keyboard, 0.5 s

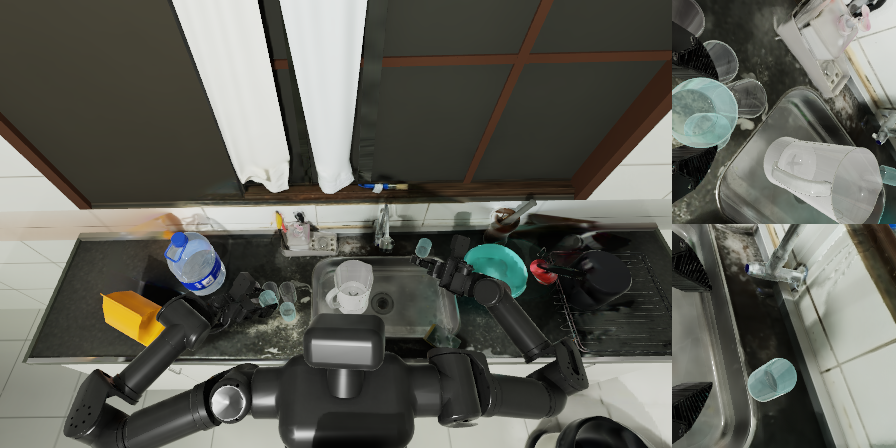R 292 1177 597, -26 73 63, 91 40 -9, 79. L -251 1145 440, 48 76 44, 68 -1 -73, 55. Camera 1321, -2 84 54, 100 2 0

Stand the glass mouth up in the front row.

R> d20 f24 w38 i2 q1 l15 L> a18 f51 k1 q1 j2 x41
